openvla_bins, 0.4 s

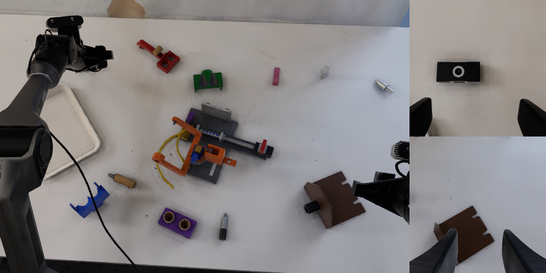R 326 77 648, 13 -21 97, 99 14 -10, 38. L -308 -194 963, -6 -8 99, 99 -11 5, 77. Camera 873, -2 -43 -90

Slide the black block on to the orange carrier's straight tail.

128 128 128 128 128 128 97 108 125 140 128 128 124 199
